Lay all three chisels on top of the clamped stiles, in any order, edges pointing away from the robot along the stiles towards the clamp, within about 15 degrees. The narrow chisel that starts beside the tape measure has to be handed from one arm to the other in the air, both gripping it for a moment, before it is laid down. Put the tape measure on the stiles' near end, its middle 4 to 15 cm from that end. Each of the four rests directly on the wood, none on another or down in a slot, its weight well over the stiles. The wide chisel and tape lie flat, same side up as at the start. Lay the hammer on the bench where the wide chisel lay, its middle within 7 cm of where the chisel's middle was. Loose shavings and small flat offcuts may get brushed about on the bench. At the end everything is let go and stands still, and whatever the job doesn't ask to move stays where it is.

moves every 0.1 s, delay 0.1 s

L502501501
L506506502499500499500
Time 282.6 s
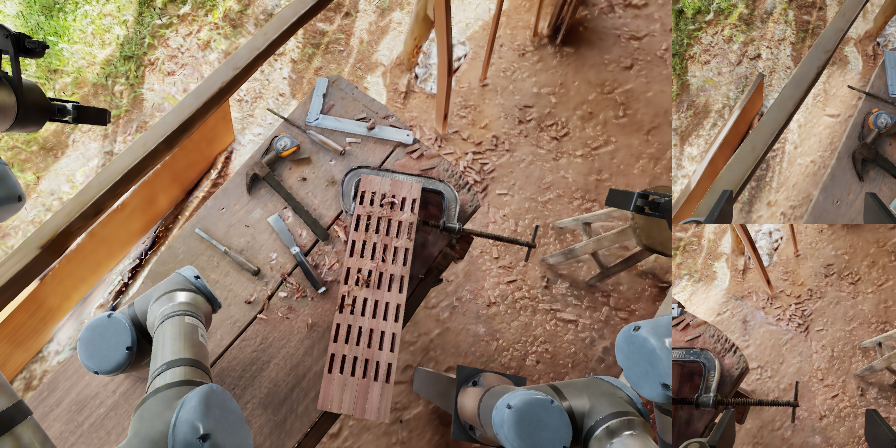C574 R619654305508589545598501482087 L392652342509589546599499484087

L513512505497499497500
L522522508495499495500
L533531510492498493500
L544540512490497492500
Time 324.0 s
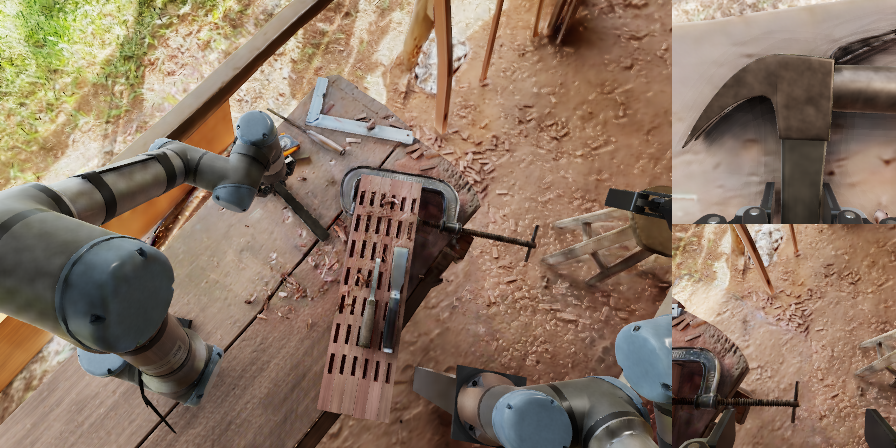C574 R619654305508589545598501482087 L459753348500600500572500570028

L501499500500500500472
L501494500500500500472
L501489500500500500472
L501472500
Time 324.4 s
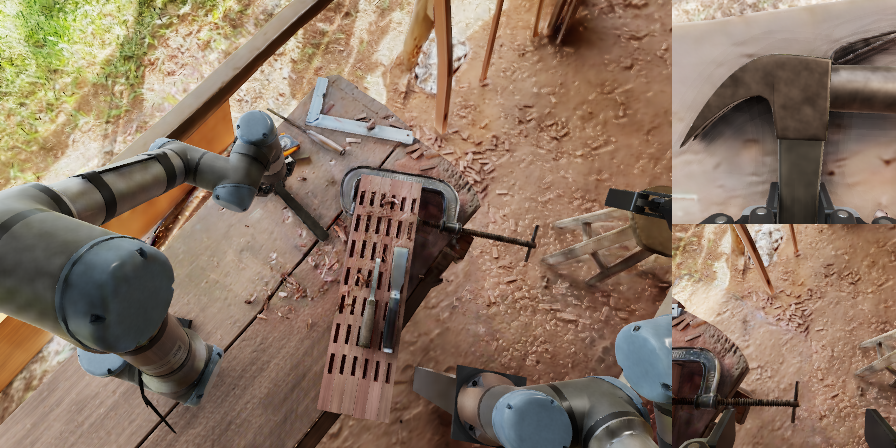C574 R619654305508589545598501482087 L459753348499600500572501570028

L501456501
L504450494500504499490
L508449486500508499490
L508461486500508499490
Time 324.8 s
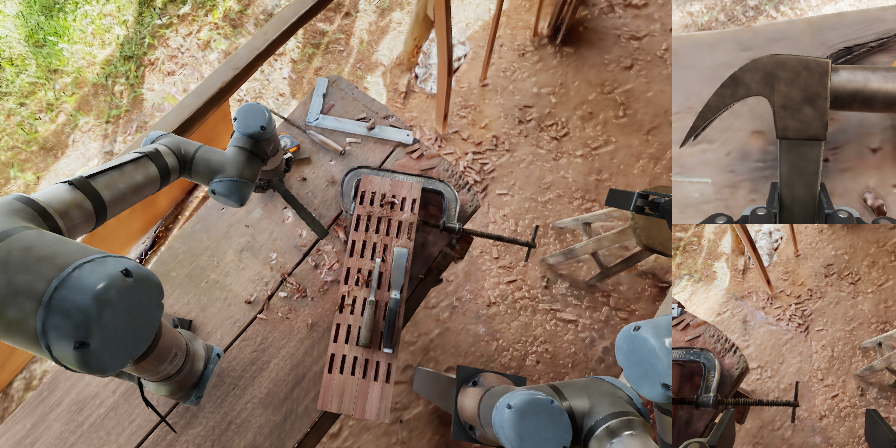C574 R619654305508589545598501482087 L459744347500600500573501569028

L507474489500507500490
L505485493501504500490
L503491497
L502495499
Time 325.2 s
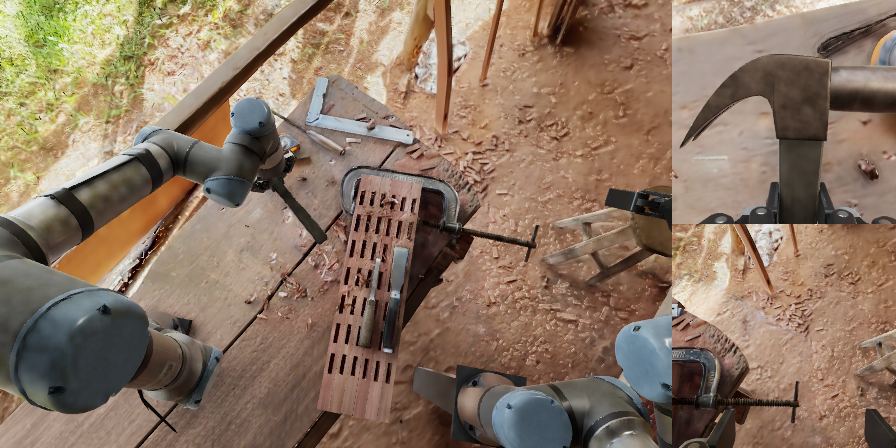C574 R619654305508589545598501482087 L461738344500600499576501565028

L501497500
L501498500
hold
hold
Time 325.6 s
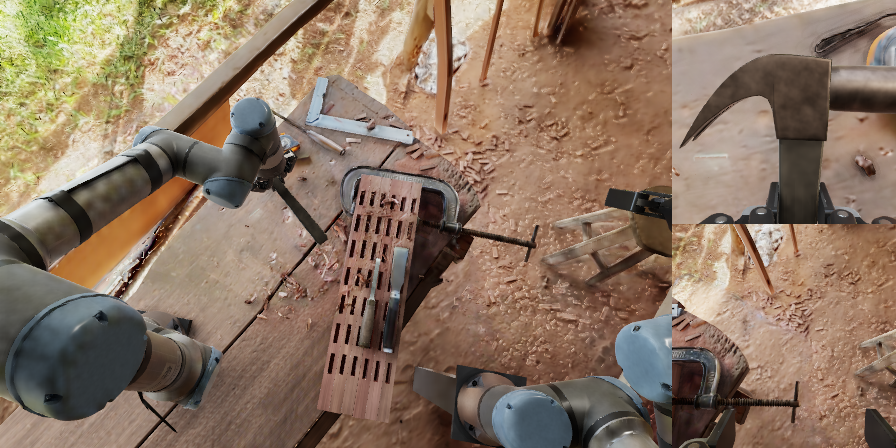C574 R619654305508589545598501482087 L461737344500600500576500564028

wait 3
L512508481499507500490
L536524438499524500490
L553539394499540500490
L548535403500537500490
L541533404500536500490
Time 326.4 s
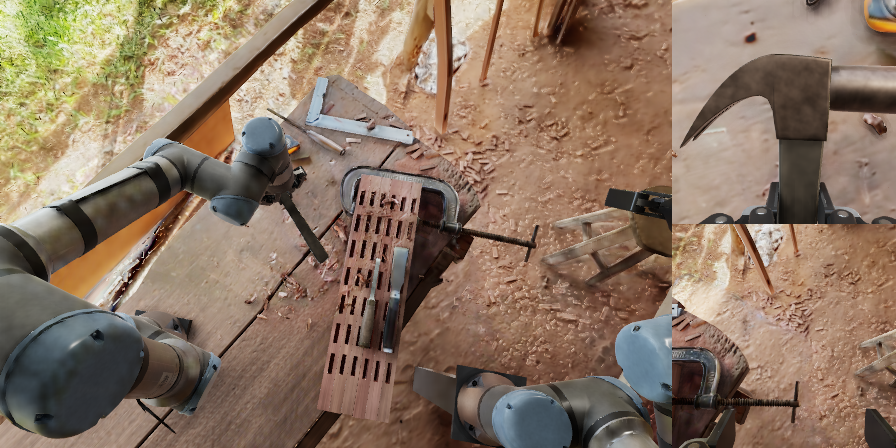C574 R619654305508589545598501482087 L469743329500600500588500547028

L525522434500524500490
L514514457500515500490
L507507476500508500490
L503503488500504500490
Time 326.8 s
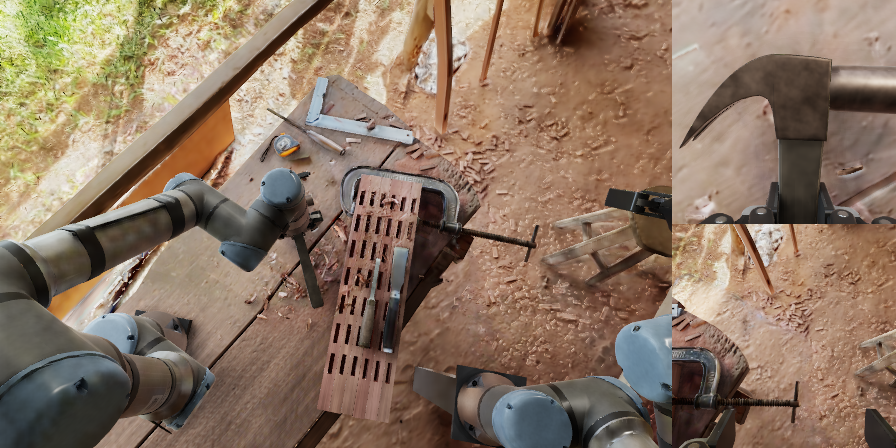C574 R619654305508589545598501482087 L475748313500600500596500529028

L501501494
L500501497
hold
hold
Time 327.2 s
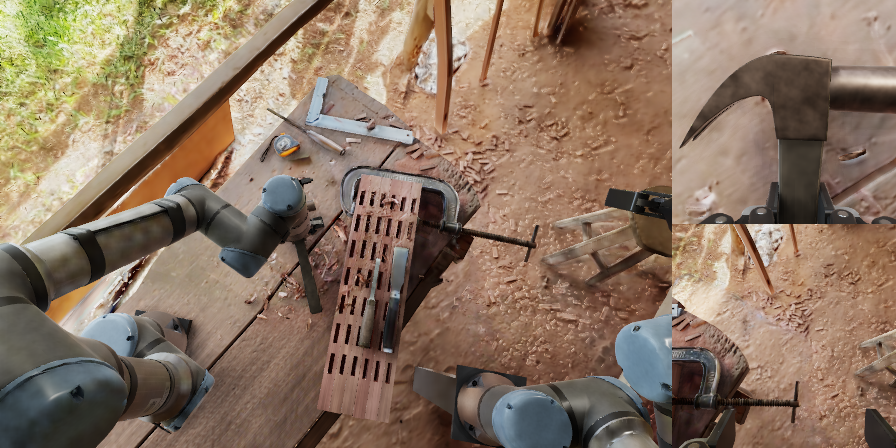C574 R619654305508589545598501482087 L475748312500600500596500528028

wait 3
L500502501
L500503501
L500505501
L500506501
L500507500
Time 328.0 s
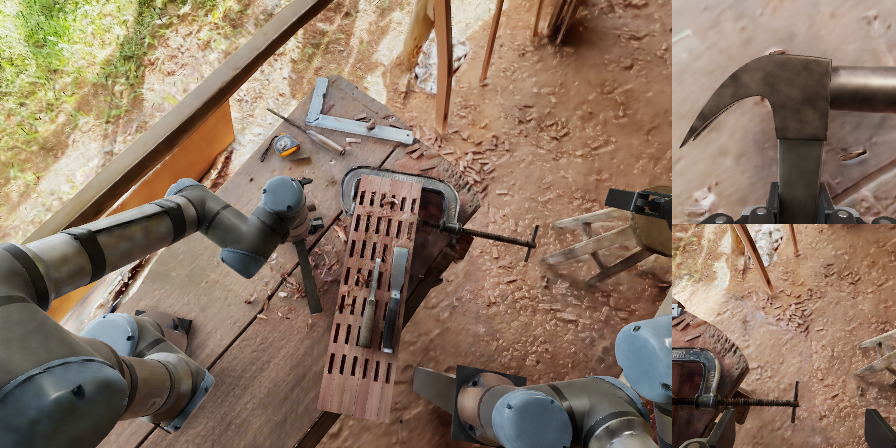C574 R619654305508589545598501482087 L475749312500600500596500528028

L500507500
L500506500
L500505500
L499505500
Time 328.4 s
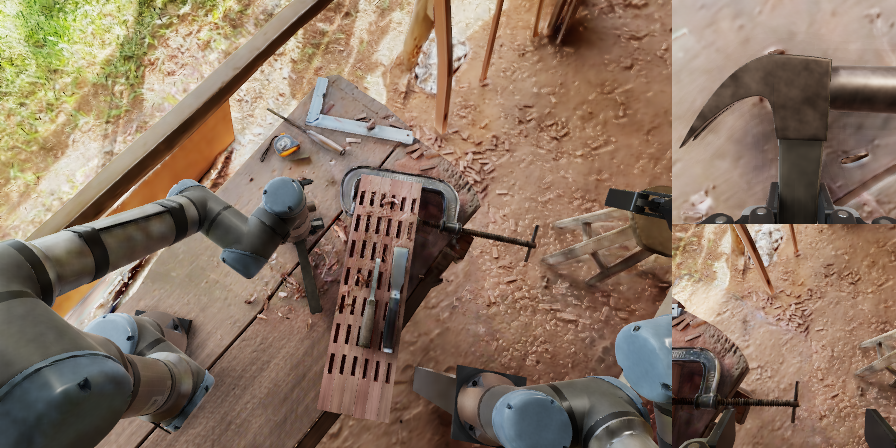C574 R619654305508589545598501482087 L475750312500600500596500528028

L499505500
L499505499
L500505500
L500505500
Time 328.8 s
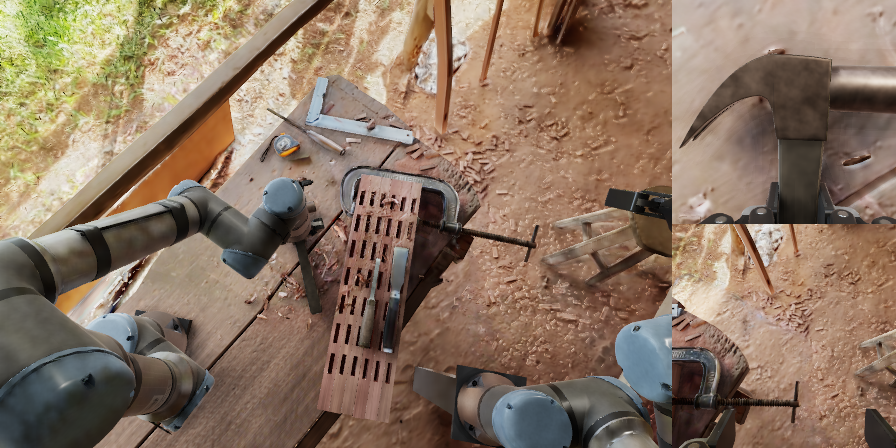C574 R619654305508589545598501482087 L475751312500600500596500528028

L500505500
L500505500
L500505499
L500505499
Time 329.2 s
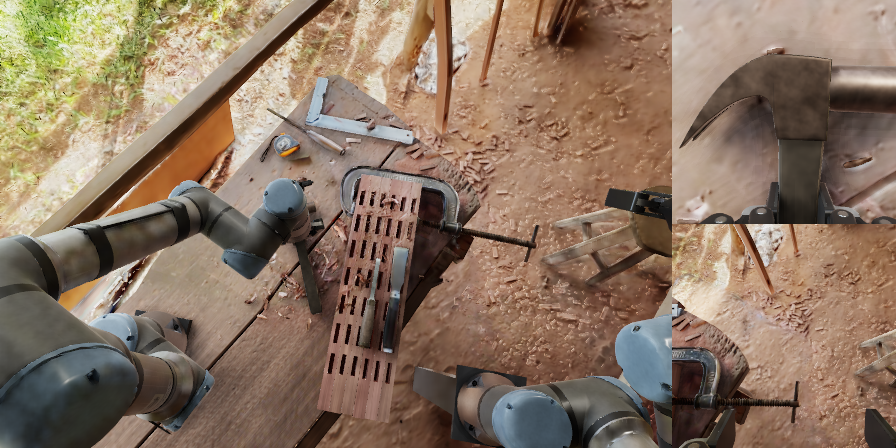C574 R619654305508589545598501482087 L475752312500600500596500528028

L500504499
L500503499
L500502499
hold
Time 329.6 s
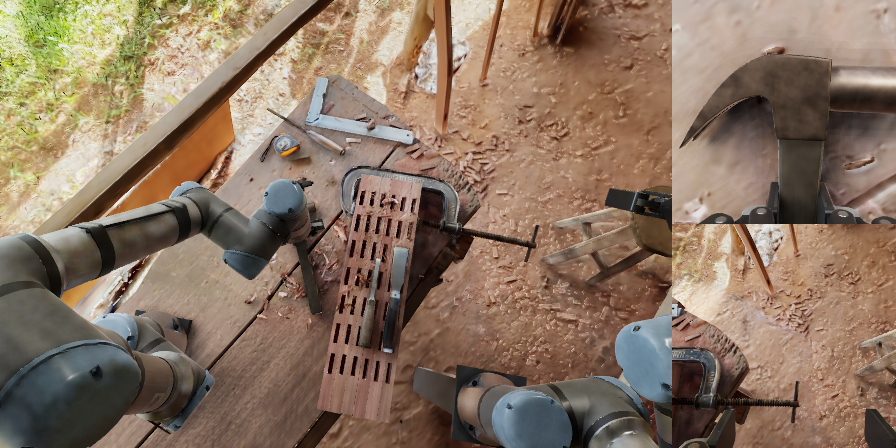C574 R619654305508589545598501482087 L475753312500600500596500528028

hold
hold
L499501500500500500526
L499500500500500500526
L500500500500500500526
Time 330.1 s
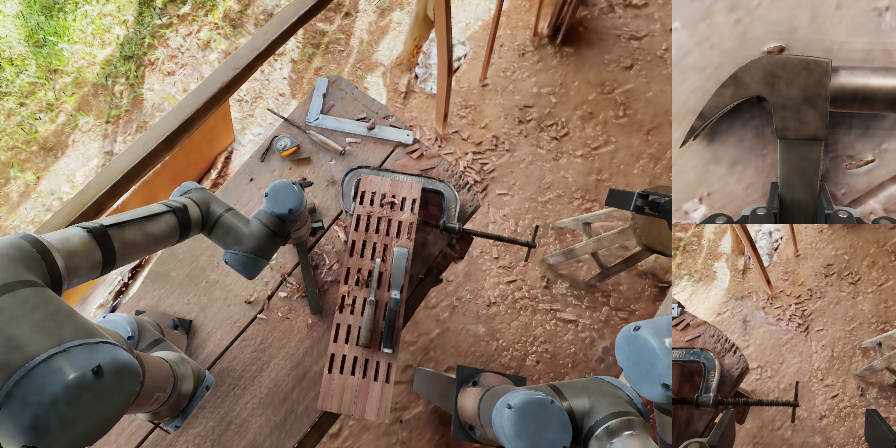C574 R619654305508589545598501482087 L475753312500600500596500528028

L500499500500500500526
L500494500500500500518
L500489500
L499472504500498500500
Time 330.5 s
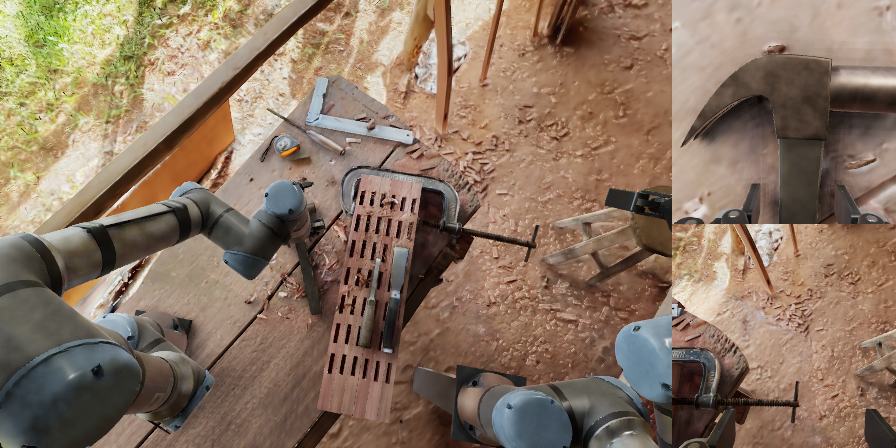C574 R619654305508589545598501482087 L475753312500600500596500528054

L499456509500497500500
L499461509500497500500
L499469508
L500481505
